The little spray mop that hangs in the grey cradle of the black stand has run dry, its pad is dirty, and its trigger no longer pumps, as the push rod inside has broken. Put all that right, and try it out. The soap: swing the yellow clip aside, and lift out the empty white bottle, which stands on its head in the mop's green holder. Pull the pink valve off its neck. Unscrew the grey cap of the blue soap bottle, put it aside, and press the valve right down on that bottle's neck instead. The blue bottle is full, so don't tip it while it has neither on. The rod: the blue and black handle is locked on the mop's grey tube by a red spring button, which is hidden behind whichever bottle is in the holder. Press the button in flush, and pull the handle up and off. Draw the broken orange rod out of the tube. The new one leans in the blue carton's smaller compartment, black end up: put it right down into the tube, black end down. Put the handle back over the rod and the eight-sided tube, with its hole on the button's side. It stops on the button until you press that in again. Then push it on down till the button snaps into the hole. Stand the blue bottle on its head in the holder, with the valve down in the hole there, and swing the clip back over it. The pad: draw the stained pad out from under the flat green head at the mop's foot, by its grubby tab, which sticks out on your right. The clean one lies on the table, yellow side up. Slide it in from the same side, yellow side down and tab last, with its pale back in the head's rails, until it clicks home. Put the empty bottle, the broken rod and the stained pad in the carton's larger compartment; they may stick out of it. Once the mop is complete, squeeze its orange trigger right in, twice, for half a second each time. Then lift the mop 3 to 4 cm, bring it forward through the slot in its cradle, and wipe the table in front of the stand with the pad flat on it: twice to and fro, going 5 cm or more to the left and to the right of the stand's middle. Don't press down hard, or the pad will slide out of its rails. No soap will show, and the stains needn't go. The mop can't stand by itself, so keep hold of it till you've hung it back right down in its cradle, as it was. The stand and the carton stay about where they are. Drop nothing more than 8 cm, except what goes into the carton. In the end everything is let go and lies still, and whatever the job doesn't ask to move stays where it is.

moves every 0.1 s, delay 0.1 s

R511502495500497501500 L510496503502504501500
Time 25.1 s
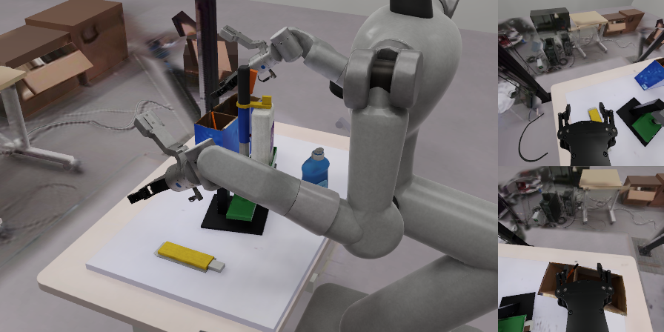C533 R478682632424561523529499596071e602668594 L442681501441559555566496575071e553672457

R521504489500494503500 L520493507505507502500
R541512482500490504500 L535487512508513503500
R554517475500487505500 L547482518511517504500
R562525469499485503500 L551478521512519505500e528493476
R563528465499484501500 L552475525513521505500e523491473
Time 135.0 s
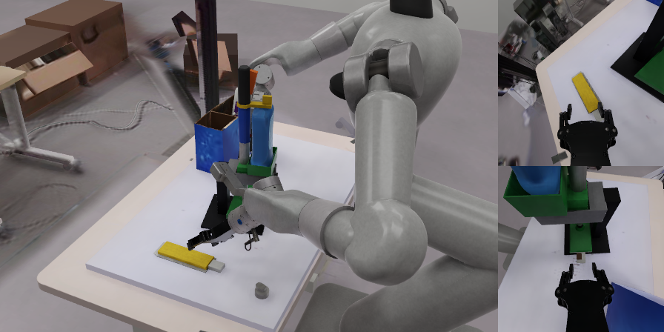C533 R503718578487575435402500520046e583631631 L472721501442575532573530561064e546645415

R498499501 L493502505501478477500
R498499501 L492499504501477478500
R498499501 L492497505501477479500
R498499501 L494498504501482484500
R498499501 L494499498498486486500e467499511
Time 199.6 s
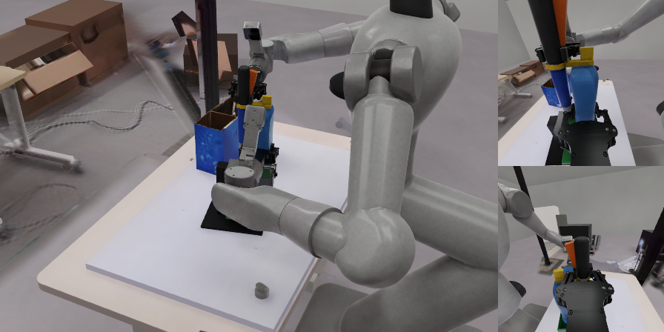C533 R497647545479500402402499521029e588637629 L509678542521517596598500479047e543650419

R501502499500500500518 L501501500500500500519
R501501499500500499517 L500501500500500500517
R500500500500500500505 L500498500501500500505
L500498501
L500498501
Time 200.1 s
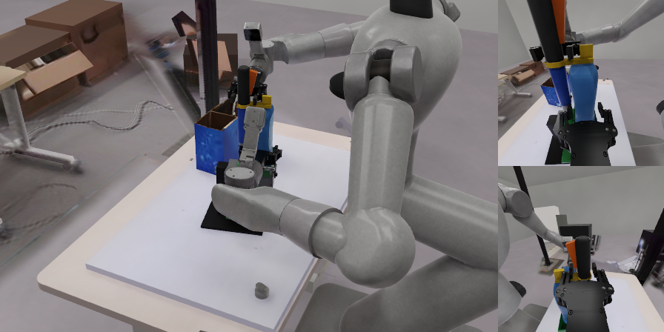C533 R497648545479499402402500521046e589637629 L509679542521518596598500479064e543649418

L500498501
R502500509500502500500 L498496490
R504500518500503500500 L496494479
R507500531500505500500 L492493464
R509500539500507500500 L491491455
R508501536501507499500 L492494459
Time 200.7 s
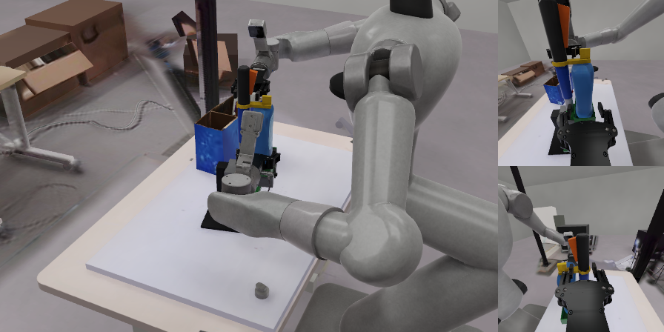C533 R499648553474499403403499526046e594636631 L507676532521516596598500478064e544644414

R507501528501505499500 L494497468
R504499514 L497498484
R501500506 L498499495e504500499
L500499499e504503501
hold
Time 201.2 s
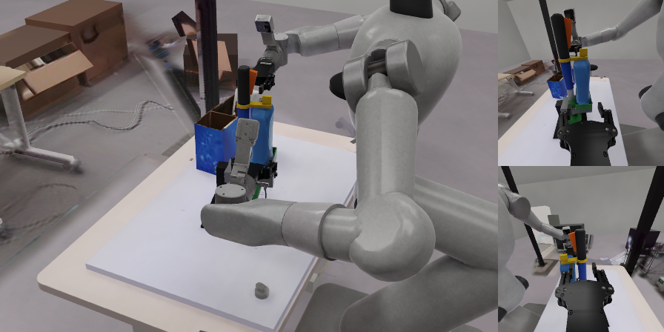C533 R501648561469500405405500531046e601633634 L505675522521517596598500478064e545637408

hold
hold
hold
hold
hold
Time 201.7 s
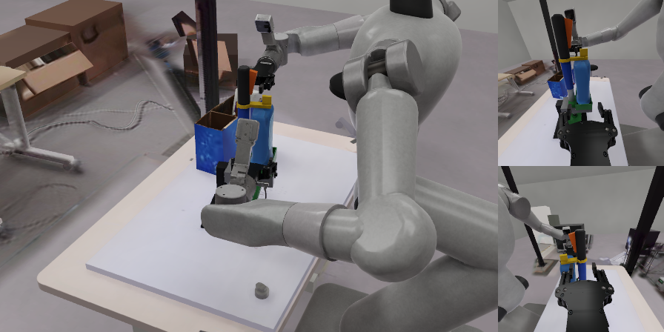C533 R501648562469500405405500531046e601633634 L505675522521517596598500479064e545637409

hold
hold
hold
hold
hold
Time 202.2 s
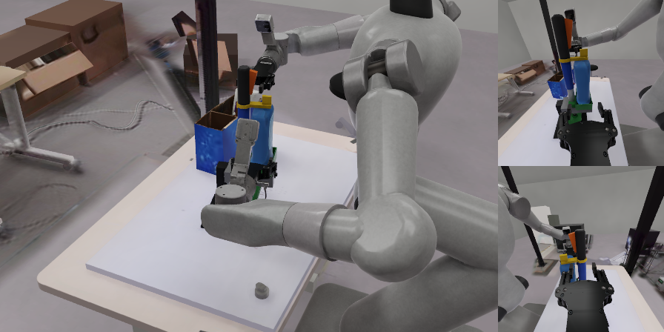C533 R501648562469500405405500531046e601633634 L505675522521517596598500479064e545637409

hold
hold
hold
hold
hold
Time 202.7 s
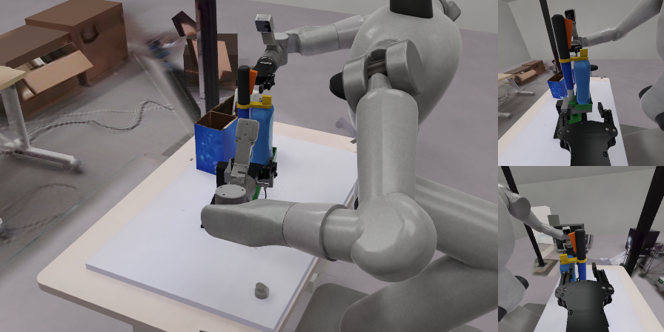C533 R501648562469500405405500531046e601633634 L505675522521517596598500479064e545637409

done
